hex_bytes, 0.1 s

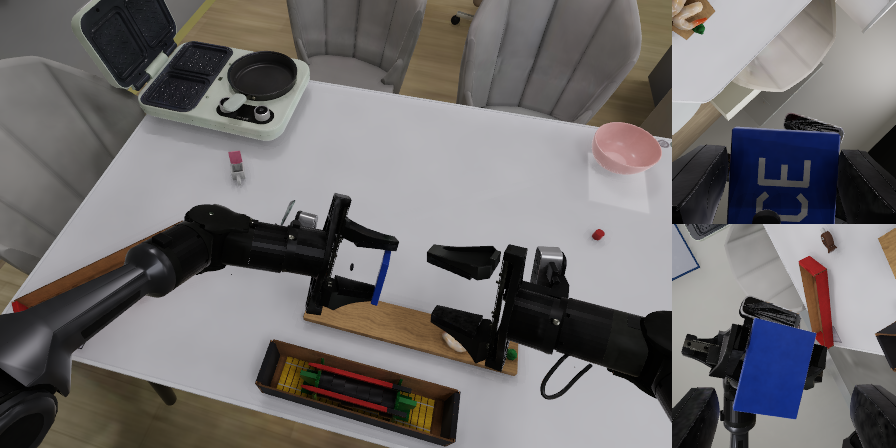R 124 450 208, -84 30 45, 5 87 -48, 69. L 52 471 244, 97 26 -4, 22 -74 64, 53. Camera 695, 0 83 55, 100 0 0

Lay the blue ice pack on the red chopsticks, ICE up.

83E85A7D57A78346BC2887B279E8398C07F59216E4
